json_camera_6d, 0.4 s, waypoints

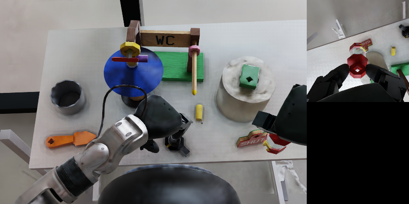R 229 48 603, 11 22 97, -96 -25 16, 28, tips -14 68 131, -15 104 129, -50 44 61. L 27 83 736, 19 66 73, 85 -48 22, 37, tips 29 63 122, 32 108 128, 53 42 46. Camera 766, -3 -46 -89
{"right": {"position": [0.229, 0.048, 0.603], "rotation": [-0.273, 0.944, -0.184, -0.956, -0.245, 0.160], "gripper": 0.028, "thumb": [-0.014, 0.068, 0.131], "index": [-0.015, 0.104, 0.129], "middle": [-0.050, 0.044, 0.061]}, "left": {"position": [0.027, 0.083, 0.736], "rotation": [-0.492, -0.577, 0.652, 0.850, -0.481, 0.216], "gripper": 0.037, "thumb": [0.029, 0.063, 0.122], "index": [0.032, 0.108, 0.128], "middle": [0.053, 0.042, 0.046]}}

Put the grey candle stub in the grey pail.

{"right": {"position": [0.229, 0.048, 0.603], "rotation": [-0.274, 0.944, -0.184, -0.956, -0.246, 0.160], "gripper": 0.000, "thumb": [-0.014, 0.068, 0.131], "index": [-0.015, 0.105, 0.129], "middle": [-0.050, 0.044, 0.061]}, "left": {"position": [0.041, 0.075, 0.751], "rotation": [-0.461, -0.619, 0.636, 0.876, -0.430, 0.216], "gripper": 0.035, "thumb": [0.028, 0.063, 0.122], "index": [0.032, 0.107, 0.128], "middle": [0.053, 0.042, 0.046]}}
